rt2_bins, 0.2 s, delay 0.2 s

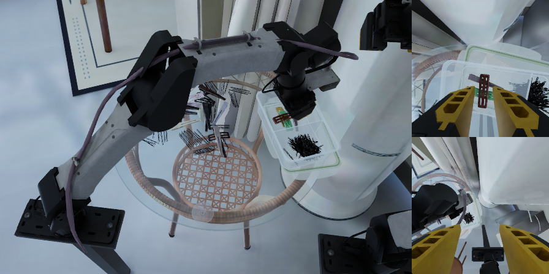R 275 -255 309, 46 -2 -89, 2 -100 3, 60. L 329 -154 60, 22 -29 -93, -86 -50 -4, 28. Camera -199 1 695, 54 7 -84, 12 -99 0

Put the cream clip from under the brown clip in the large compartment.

0 128 128 128 128 128 128 92 123 146 130 140 135 128 180
